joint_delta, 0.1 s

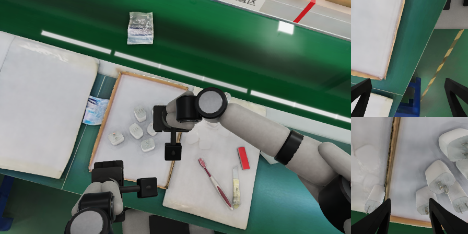R joints -61 15 -69 -72 -42 -33 -69, 475 10 112, 9 -4 -100, 9 100 -3, 47. L joints -53 73 -75 -141 -7 57 -57, 302 179 148, 0 0 -100, -100 1 0, 89. Camera 304 88 796, 26 -13 -96, -10 -99 11

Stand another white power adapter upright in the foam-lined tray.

R501527508501507544502501
